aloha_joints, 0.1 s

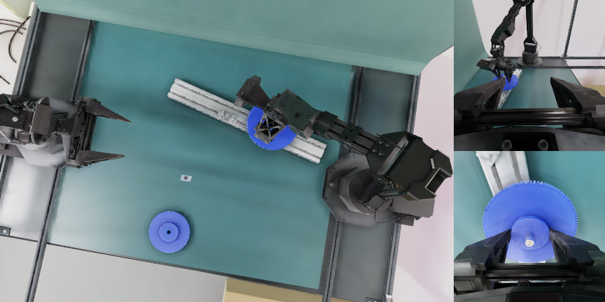R joints -27 6 31 1 53 -4, 147 -176 64, -1 1 -100, 91 -41 -1, 60. L joints 1 -53 68 0 -13 -1, 2 176 308, 2 -100 -3, -100 -2 1, 73. Camera -68 -87 1115, 10 2 -99, 18 -98 0
[0.012, -0.933, 1.181, 0.004, -0.223, -0.016, 0.99, -0.474, 0.101, 0.549, 0.025, 0.931, -0.074, 0.81]

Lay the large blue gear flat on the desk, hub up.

[0.012, -0.933, 1.181, 0.004, -0.223, -0.016, 0.99, -0.473, 0.053, 0.501, 0.016, 1.026, -0.073, 0.26]
